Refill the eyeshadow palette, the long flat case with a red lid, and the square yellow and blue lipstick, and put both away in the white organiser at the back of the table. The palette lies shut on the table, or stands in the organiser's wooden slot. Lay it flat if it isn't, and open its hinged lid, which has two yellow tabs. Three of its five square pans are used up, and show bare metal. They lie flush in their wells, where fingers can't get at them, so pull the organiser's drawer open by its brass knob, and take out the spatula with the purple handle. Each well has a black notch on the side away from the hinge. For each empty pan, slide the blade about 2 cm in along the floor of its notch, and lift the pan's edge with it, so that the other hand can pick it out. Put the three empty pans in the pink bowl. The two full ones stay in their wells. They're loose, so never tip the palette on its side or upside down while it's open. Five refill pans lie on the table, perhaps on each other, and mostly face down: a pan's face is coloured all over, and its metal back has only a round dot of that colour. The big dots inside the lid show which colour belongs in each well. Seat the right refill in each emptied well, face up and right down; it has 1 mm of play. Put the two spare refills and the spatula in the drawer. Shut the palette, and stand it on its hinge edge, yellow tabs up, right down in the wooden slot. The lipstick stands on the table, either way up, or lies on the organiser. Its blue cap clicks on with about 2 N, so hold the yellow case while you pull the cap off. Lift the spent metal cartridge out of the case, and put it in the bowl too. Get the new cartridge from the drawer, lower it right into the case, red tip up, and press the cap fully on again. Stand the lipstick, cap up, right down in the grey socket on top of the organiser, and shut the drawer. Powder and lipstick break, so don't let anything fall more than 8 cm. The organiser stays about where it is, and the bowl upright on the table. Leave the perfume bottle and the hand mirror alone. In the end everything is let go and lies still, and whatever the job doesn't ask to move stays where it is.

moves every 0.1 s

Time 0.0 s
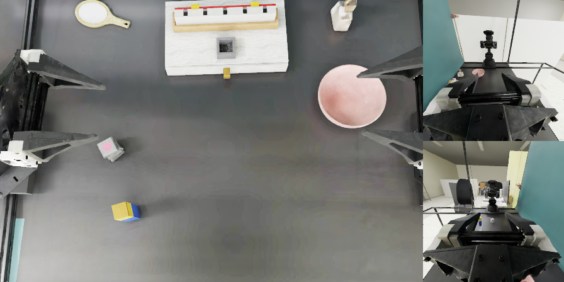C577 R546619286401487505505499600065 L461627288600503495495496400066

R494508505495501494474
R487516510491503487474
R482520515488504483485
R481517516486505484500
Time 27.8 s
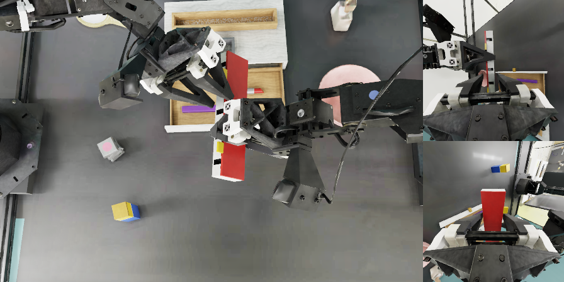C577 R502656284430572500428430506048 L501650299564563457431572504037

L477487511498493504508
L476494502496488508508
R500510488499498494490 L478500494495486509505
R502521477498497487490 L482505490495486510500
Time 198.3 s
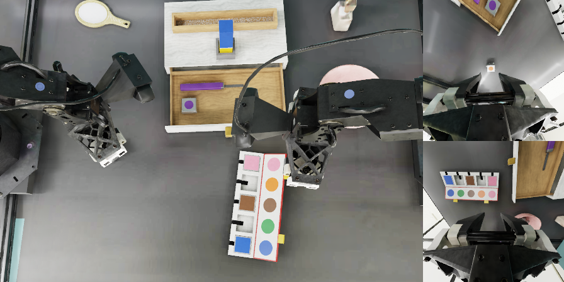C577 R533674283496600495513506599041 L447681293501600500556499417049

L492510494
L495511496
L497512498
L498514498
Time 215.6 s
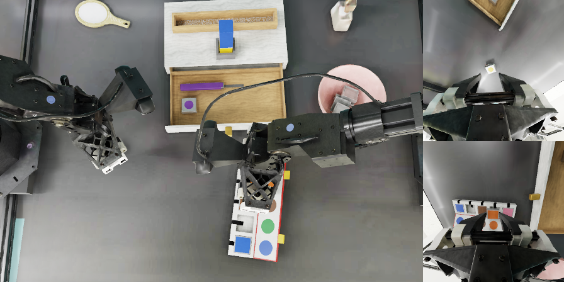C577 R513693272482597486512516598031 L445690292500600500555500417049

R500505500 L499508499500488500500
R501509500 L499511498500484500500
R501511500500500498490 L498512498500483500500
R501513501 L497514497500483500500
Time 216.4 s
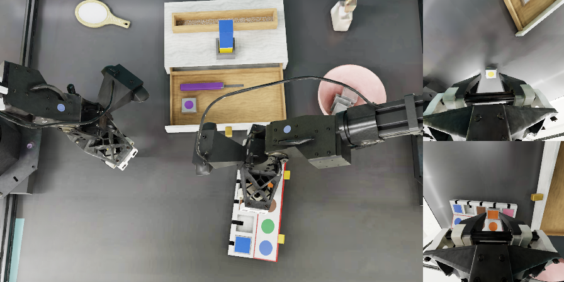C577 R513696272484598486512516598031 L444699292500600500579500439049

R500507501 L499510498
R500507501 L499505498
R500507501 L499502497
R500504502 L499501498
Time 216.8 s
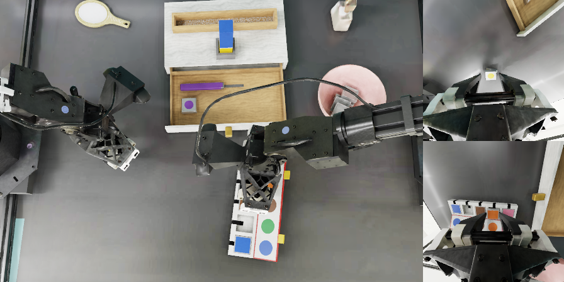C577 R514697272485598486512516598031 L444700292500600500579500439049

R500502503 L499501498
R501501503 L499501498
R502501503 L500501498
R503501504
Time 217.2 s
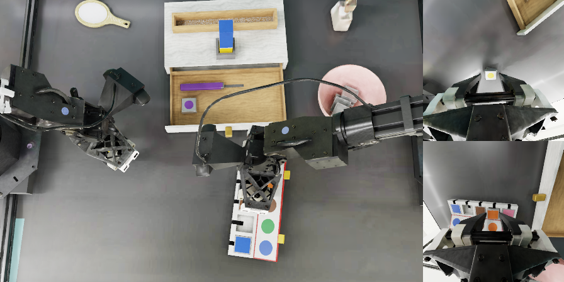C577 R514698272485598486511516598031 L444701291499600500579500439049

R504501505
R503501504503501497490
R502502502506501493490
R500502500508501490490
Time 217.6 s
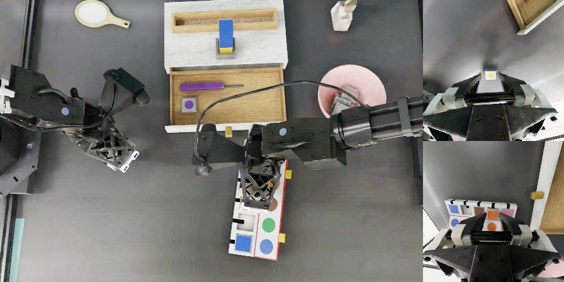C577 R515698273490599490513512598031 L444701291499600500579500439049

R498502498508499490490
R499502498505499493490
R498500498503499497490
R498500499
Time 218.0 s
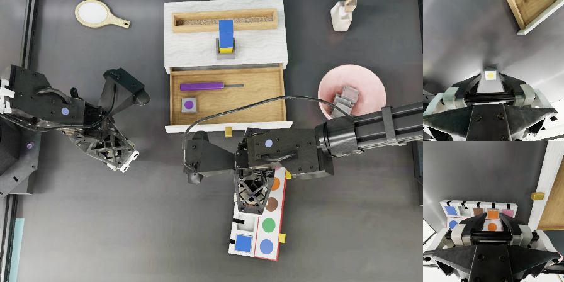C577 R515699273498600495513505599031 L444701291499600500579500439049

hold
R499499499
hold
R498499499
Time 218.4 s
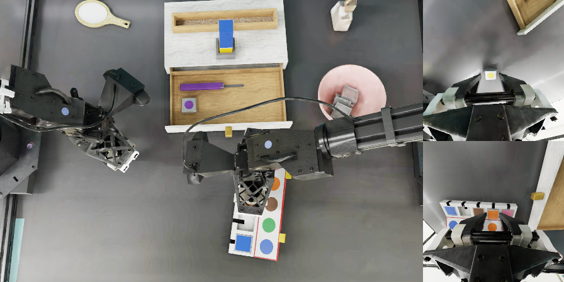C577 R515699273498600495513505599031 L444701291499600500579500439049

hold
hold
hold
hold
L500500501500499500473
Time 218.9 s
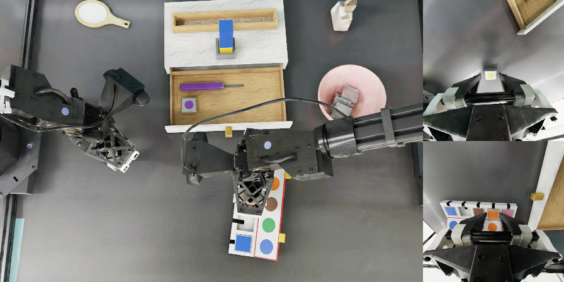C577 R514698273498600496513505599031 L444701291499600500579500439044

L500500500500500499473
L499500501500500500485
L499500501500500500492
L500499500500500500492
L500499500500500500492
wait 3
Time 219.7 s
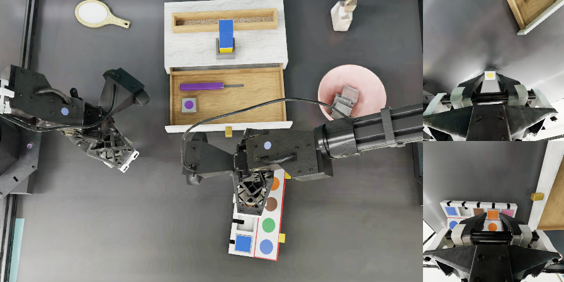C577 R514698273498600496513505599031 L444701291500600500579500439032

R501500500500500500514 L501485500500507499490
R500500500500500500511 L502470501500513499490
R500481500500501500507 L512461505500517499490
R500463501 L522459509500518498490
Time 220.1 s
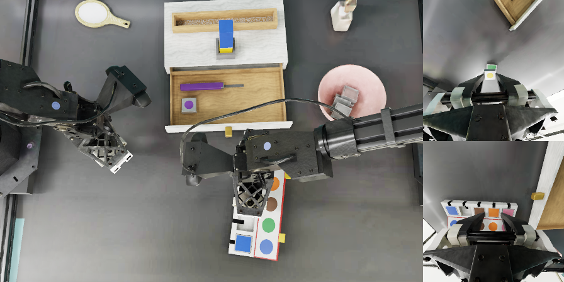C577 R515697273499600496513504599041 L444693291498600500568501427031

R507457502 L533468514500516498490
R513459503 L538476518500513498490
R517468504 L540482519500511498490
R527473506 L540487519500511498490
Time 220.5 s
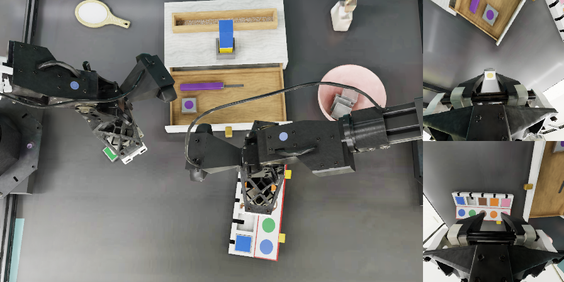C577 R518684273498600495513505599041 L455686296498600500553501415031

R535476508 L541489520500512498490
R539477509 L542490521500512499490
R533481508 L543491521500513499490
R527486506 L543492522500514498490
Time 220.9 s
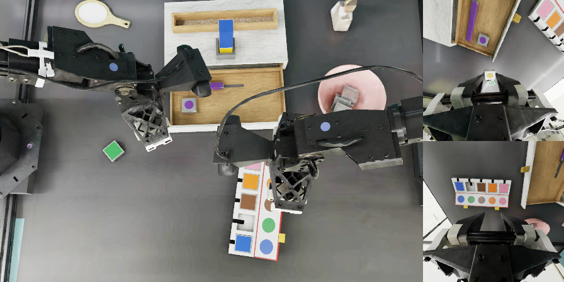C577 R528676273497600495513505599041 L468684302497600500538501407031

R522491506 L540493520500512497490
R516496505 L540494521500512497490
R509499504 L542494521500514497490
R506502504 L537494519500512498490
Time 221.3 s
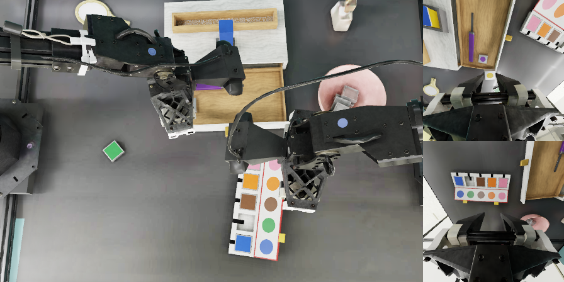C577 R531674274497600495513505599041 L480685307497600500521501402032

R505502504 L537498519500512498490
R505502504 L537503519500513497490
R505502504 L529502516500510497490
R504500504 L522506513500506497490
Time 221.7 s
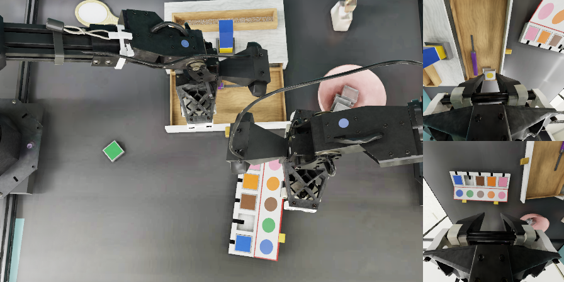C577 R532675274498600495513505599041 L490689311496600500506500400032

R502500503 L516509510500503497490
R501500503 L514510509500503496490
L513507508501502496490
L512501508501501496490
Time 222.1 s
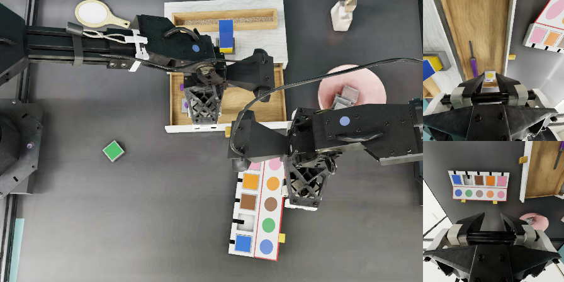C577 R533675275498600496513505599041 L492695312496600500502500400032

L510500506500500497490
L509498506500500496490
L508498506500500496490
L507498506501499496490
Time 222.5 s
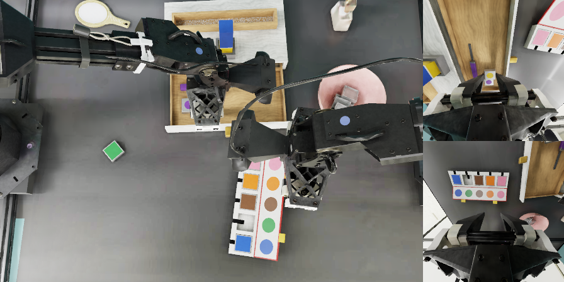C577 R533675275498600496513505599041 L493698313497600500502500400032

L506499505501499497490
L505501504
L503500503
L503497504
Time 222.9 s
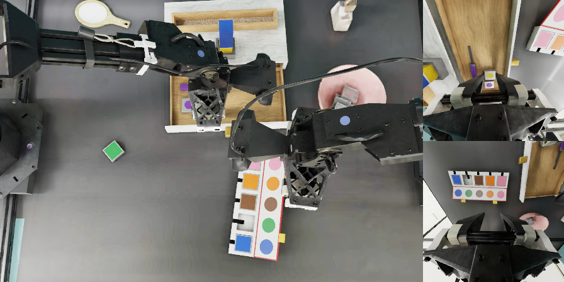C577 R533675275498600496513505599041 L494700313498600500502500400032

L503494504
L503493503
L503493503
L503493504
L502493503
L502493502
L502494502
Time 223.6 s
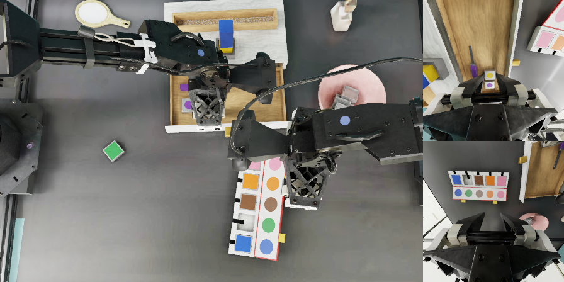C577 R533675275498600496513505599041 L494700314498600500502501400032

L502494502
L502496501
L501497500
L501498500
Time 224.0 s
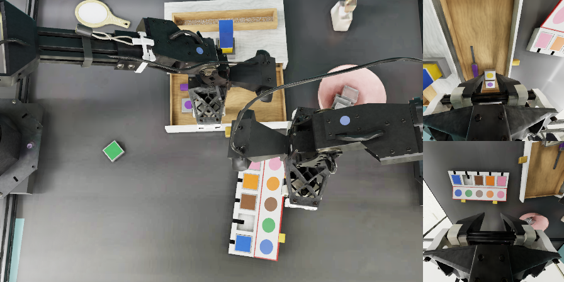C577 R533675275498600496513505599041 L494699314499600501502501400032

hold
hold
hold
R505502494500496507500 L500500500500500500514
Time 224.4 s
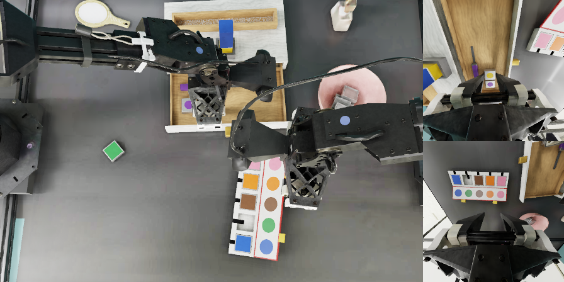C577 R533675275497600496513505599041 L494699314499600501502501400033

R511505488500492514500 L501500499499500500511
R514504485499491517500 L500485499499500500507
R514504484499490517500 L500470500
R511504487500492513500 L502465501
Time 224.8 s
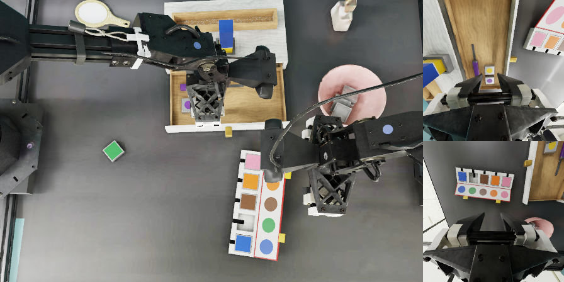C577 R537676271479598494504507600041 L493693314498600500503500400041

R512505486500491514500 L497468498501498499500
R514506484499489516500 L490473493501495499500
R514505483499488517500 L477483487500490500509
R514506484499489515500 L467495481500487501509
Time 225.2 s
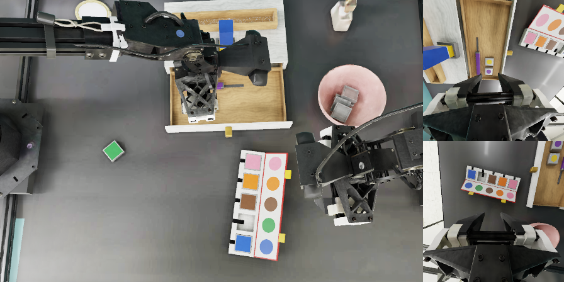C577 R541678267462592491491507599041 L489684312500600500513500401047

R512505486499491512500 L468501481500488501505
R512506487499492511500 L467503480500488501500
R512506487499491512500 L464503479500487501500
R512507487499491511500 L464504480500488501500
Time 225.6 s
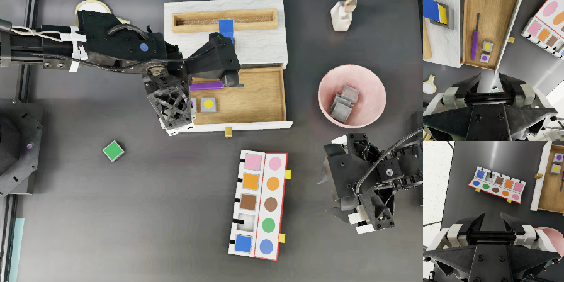C577 R545679264449585485481505598041 L477683307501600500531500405049

R512506486499491511500 L464504480500488501500
R513507487499492511500 L461506479500487502500
R514507486499491511500 L460505479500487502500
R513507487499491510500 L460506479500488502500
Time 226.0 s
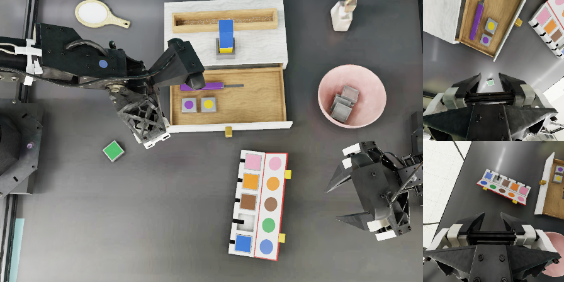C577 R549680260439576479471503596041 L464683301502600500548500412049

R512507488500491509500 L459506480500488502500
R511508489499492508500 L461507480500489502500
R509507491500494505500 L470508484500493503500
R505505494500496502500 L474512487500495503500
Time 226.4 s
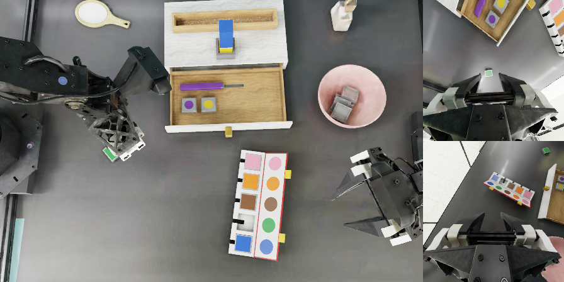C577 R552681257434570474464500593041 L453683295503600500560499420049

R503505497 L476515489500495503500
R502506498 L478515490500496503500
R502506498 L481514491500497504500
R502506498 L485513493500499504500
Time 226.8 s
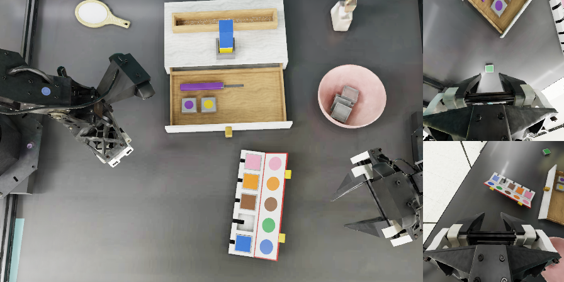C577 R552681257433570474463500593041 L448685293503600500565498424049

R501504498 L489514495500500504500
R501504500 L493516496500500503500
R501502500 L494517497500500504500
L493518497500501504500
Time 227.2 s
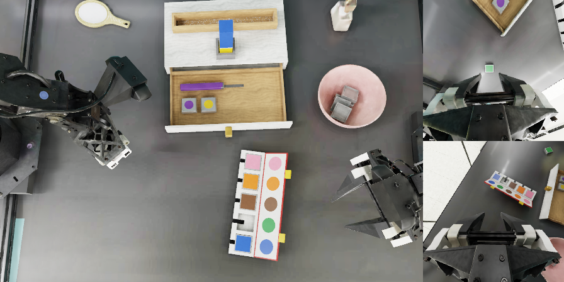C577 R552682257434570474463500593041 L447687292504600500566497425049

L493519497500501505500
L493518497500501505500
L493515498500501505500
L493513498500501505500
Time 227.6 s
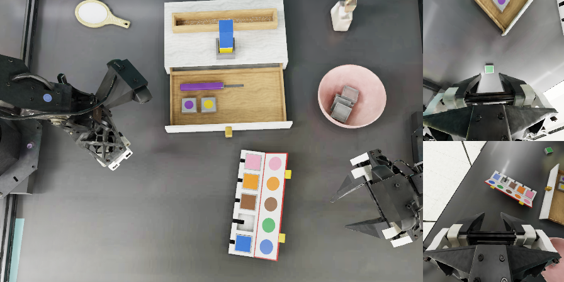C577 R553682257434570474462500593041 L447689292504600500566497425049

L493511498500501505500
L493511498500501505500
L493511498500501505500
L493511498500502505500
L495507498500501503500
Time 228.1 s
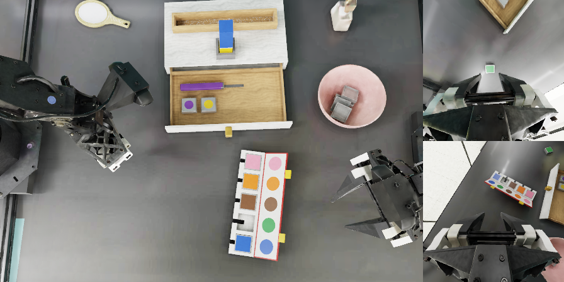C577 R553682257434570474463500593041 L446691292501600500566499425049

L497504499
L498503499
hold
hold
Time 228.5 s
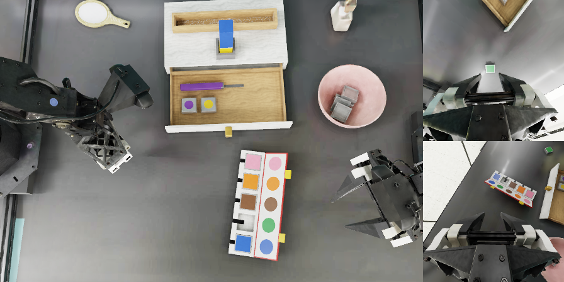C577 R553682257434571474463500593041 L445692291500600500565500424049

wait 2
L499508500
L500515500
L499518499
L500514499
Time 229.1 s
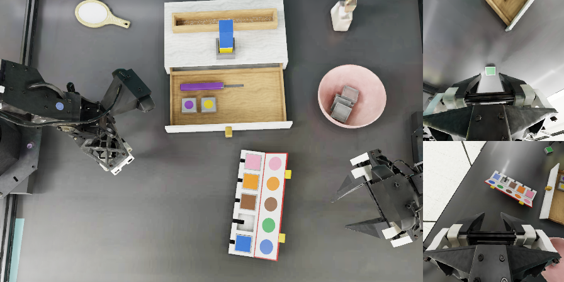C577 R553682257434571474463500593041 L445696291500600500565500424049

L499512499
L500510499
L500509500
L500508500
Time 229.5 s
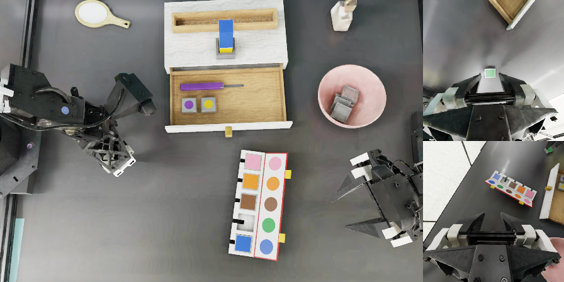C577 R553682257434571474463500593041 L445700291500600500565500424049

L499508499
L499508499
L499505499
L500502500
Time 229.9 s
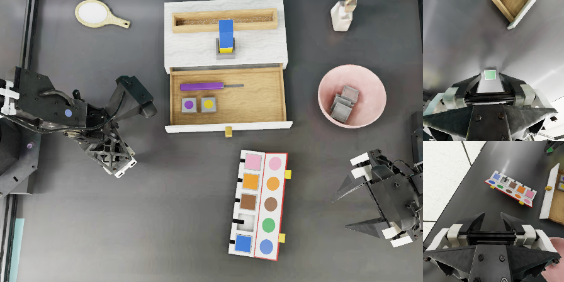C577 R553682257434571474463500593041 L445702291500600500565500424049

hold
hold
hold
L500500500501500500473
L500500500501500500473
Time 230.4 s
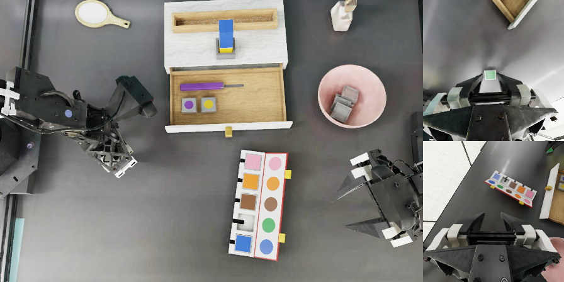C577 R553682257434571474463500593041 L445702291500600500565500424035

L500500500500501500485
L500500500500500500492
L499500500500500500492
L500500500500500500492
L501484500499503499490
L502468501499506498490
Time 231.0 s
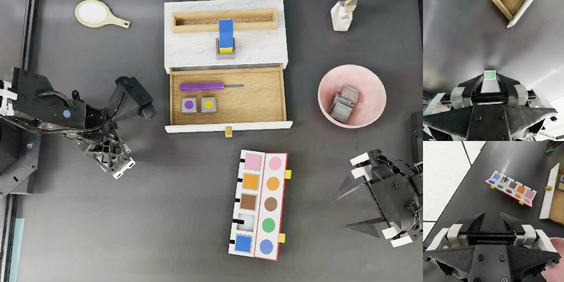C577 R553682257434571474463500593041 L444700290499600500563500422031

L512464495498510497490
L524468490498512495490
L534479485498514495490
L540485480498515495490
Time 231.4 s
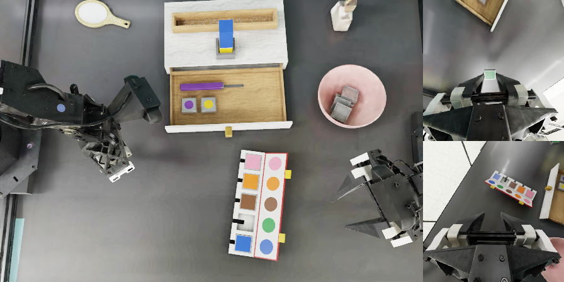C577 R553682257434571474463500593041 L450692287502600498551497414031

L541490479498514496490
L542491480498513496490
L542492480498513496490
L543491479498514495490
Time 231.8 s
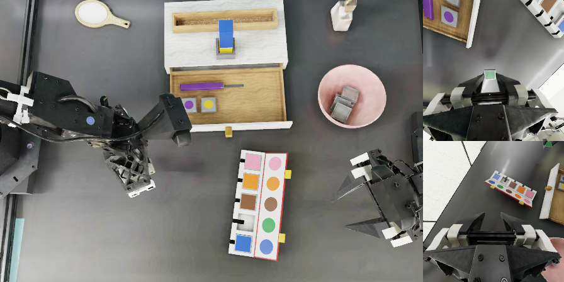C577 R553682257434571474463500593041 L463690281504600495536494407031

L532492484498509496490
L532492484498508496490
L537491482498510496490
L543490479498512495490
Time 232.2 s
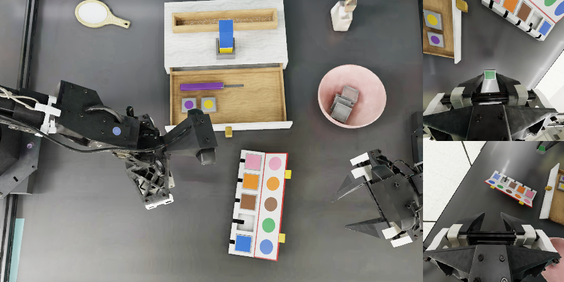C577 R553682257434571474463500593041 L473690275506600493524492403031

L531491484498508496490
L531490484498508495490
L537490482498509495490
L543489479498511495490
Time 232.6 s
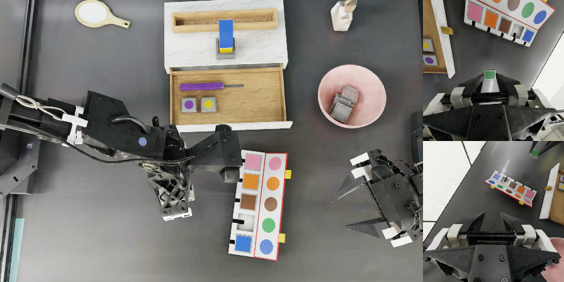C577 R553682257434571474463500593041 L483689270507599490513489401031

L532489483498508496490
L531488483498508495490
L537487482498509494490
L543486479498510494490
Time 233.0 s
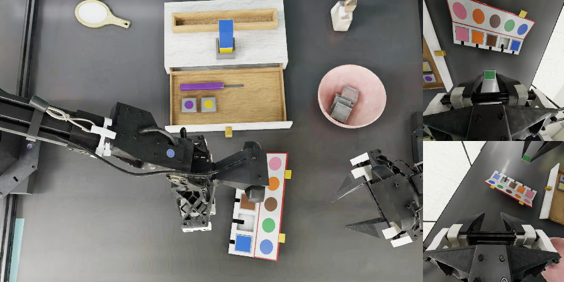C577 R553682257434571474463500593041 L493688265508599488503488401032

L531487483498507495490
L531487482498507495490
L536487481497509494490
L539486480497509494490
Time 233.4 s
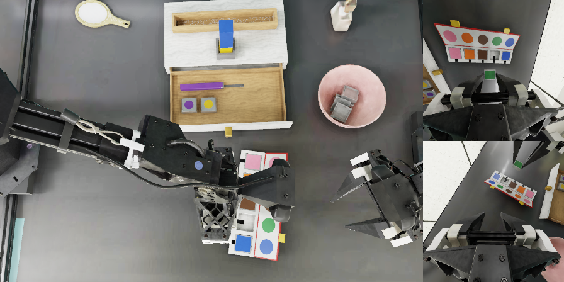C577 R553682257434571474463500593041 L502688259509599486493486401032

L529486484498506495490
L523492487498505495490
L520497489498505495490
L520498490498504495490
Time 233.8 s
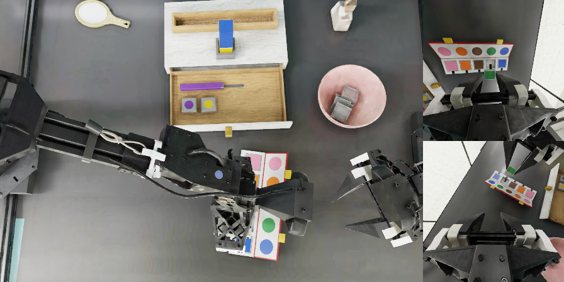C577 R553682257434571474463500593041 L508691256509598484487486402032

L518495491499503495490
L514494493499502495490
L511493494499501495490
L509494495499501496490
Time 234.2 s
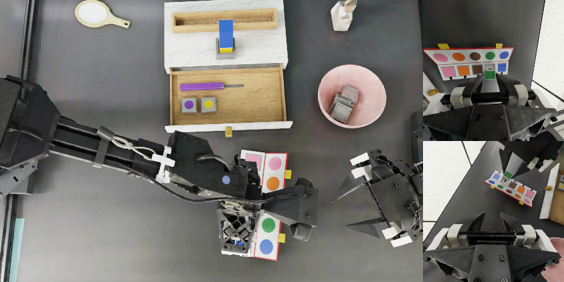C577 R553682257434571474463500593041 L510694255510598484486486402032

L508493496498501496490
L508495497498501496490
L508495497499501496490
L506494497499500496490
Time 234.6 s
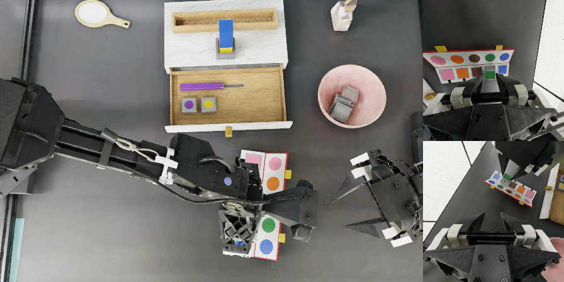C577 R553682257434571474463500593041 L511696254511598484485485402032

L505491498499500497490
L505489497499500497490
L504489498
L504489498
L504489498
L504489498
L504490498
L504490498
